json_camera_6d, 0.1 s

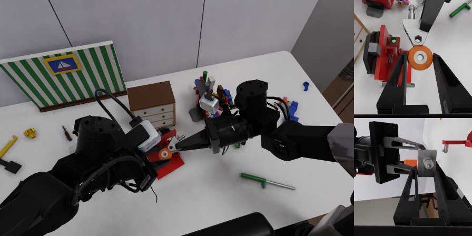R 9 65 519, -95 30 5, 18 41 89, 18. L -31 83 510, 66 -6 75, 57 69 -44, 29. Camera 663, 0 -52 -85
{"right": {"position": [0.009, 0.065, 0.519], "rotation": [-0.250, -0.860, 0.444, 0.179, 0.410, 0.894], "gripper": 0.018}, "left": {"position": [-0.031, 0.083, 0.510], "rotation": [0.490, -0.721, -0.490, 0.574, 0.690, -0.441], "gripper": 0.029}}

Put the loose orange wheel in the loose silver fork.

{"right": {"position": [0.009, 0.066, 0.517], "rotation": [-0.255, -0.863, 0.436, 0.176, 0.402, 0.899], "gripper": 0.000}, "left": {"position": [-0.025, 0.077, 0.510], "rotation": [0.487, -0.719, -0.495, 0.575, 0.691, -0.438], "gripper": 0.000}}
